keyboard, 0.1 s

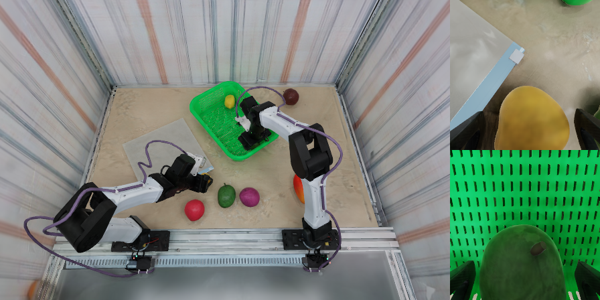R 116 918 556, -3 99 11, 81 -4 59, 78. L -88 916 391, 48 77 42, 86 -31 -41, 72. Camera 956, 0 87 49, 100 0 0

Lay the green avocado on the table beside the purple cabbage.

R> s1 x9
